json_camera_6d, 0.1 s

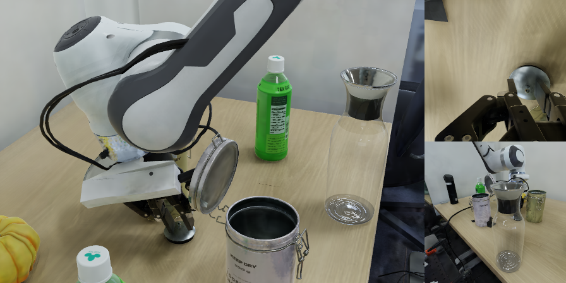R -52 126 830, 32 75 58, -94 18 29, 28. Camera 542, 0 -88 -48
{"arm": {"position": [-0.052, 0.126, 0.830], "rotation": [-0.117, 0.636, -0.763, -0.940, 0.178, 0.292], "gripper": 0.028}}

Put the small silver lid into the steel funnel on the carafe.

{"arm": {"position": [-0.056, 0.127, 0.833], "rotation": [-0.119, 0.637, -0.762, -0.939, 0.178, 0.295], "gripper": 0.028}}
